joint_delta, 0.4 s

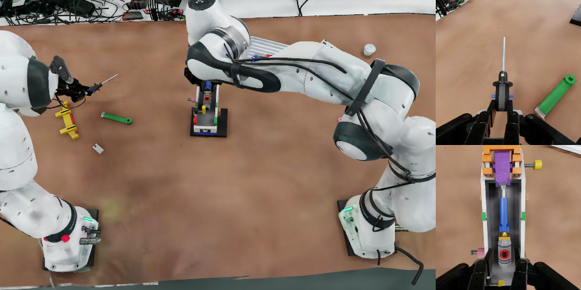R joints 78 26 -30 -85 14 107 51, 389 25 288, -2 -1 -100, -8 -100 1, 35. L joints -39 23 49 -135 -86 127 139, 532 513 91, 32 -56 -77, -88 -48 -2, 22. Camera -271 20 1221, 43 -2 -90, -4 -100 0

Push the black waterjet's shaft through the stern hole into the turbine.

R500500500500500500500501 L495500508501523497477479
